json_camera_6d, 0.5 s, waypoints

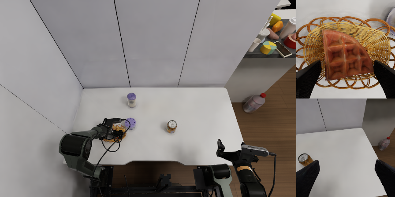R 387 211 723, 12 -50 86, 99 11 -8, 100. L -234 246 1024, -1 36 93, 100 -5 3, 94. Camera 1044, -1 -54 -84
{"right": {"position": [0.387, 0.211, 0.723], "rotation": [0.059, -0.860, -0.507, 0.990, 0.114, -0.078], "gripper": 0.100}, "left": {"position": [-0.234, 0.246, 1.024], "rotation": [-0.059, -0.932, 0.357, 0.998, -0.053, 0.026], "gripper": 0.094}}

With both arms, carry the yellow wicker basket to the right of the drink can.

{"right": {"position": [0.319, 0.203, 0.762], "rotation": [0.089, -0.971, -0.224, 0.976, 0.040, 0.213], "gripper": 0.035}, "left": {"position": [-0.254, 0.218, 0.983], "rotation": [-0.064, -0.917, 0.394, 0.993, -0.097, -0.066], "gripper": 0.054}}
